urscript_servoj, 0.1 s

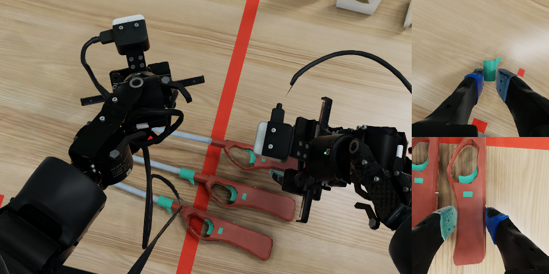R joints 43 33 -77 53 7 44 4, 302 -98 36, 7 51 -85, 100 2 10, 29. L joints -23 2 21 53 -21 42 40, 373 117 32, 45 20 -87, 42 -91 1, 13. Camera 58 -54 902, 28 7 -96, 24 -97 0
servoj([0.7531, 0.5754, -1.3396, 0.9283, 0.1293, 0.7725, 0.0747]) # right
rq_move(176) # right
servoj([-0.4014, 0.0333, 0.3675, 0.9337, -0.3669, 0.7273, 0.6933]) # left
rq_move(219) # left

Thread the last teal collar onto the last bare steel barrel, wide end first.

rq_move(206) # right
servoj([-0.3075, -0.0944, 0.4325, 1.2354, -0.2630, 0.6348, 0.9175]) # left
rq_move(255) # left
